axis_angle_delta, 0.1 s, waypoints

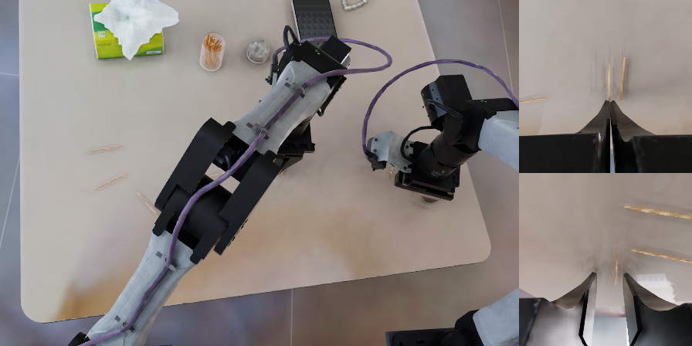R 279 -286 16, -5 -1 -100, 96 -28 -5, 27. L 325 -6 21, -1 0 -100, -2 -100 0, 1. Camera 0 203 859, 34 -19 -92, -7 -98 18

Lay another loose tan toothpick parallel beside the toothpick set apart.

right position: 0.8 -0.2 -0.1; rotation: 0.14 -0.99 0.09 2.8; gripper: 2.8
left position: -0.3 -0.4 0.1; rotation: -0.11 -0.12 0.99 1.1; gripper: 0.0
